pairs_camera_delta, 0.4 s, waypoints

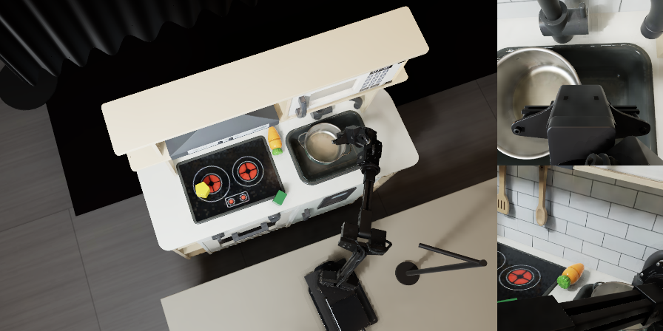R 272 -86 1392, -31 -21 93, 92 -32 23, 9. Camera 1425, 0 -26 -97

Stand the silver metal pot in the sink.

position x=+2 y=+10 z=+34 rotation rx=-2.6 ry=-0.5 rz=+0.2 grip=-9
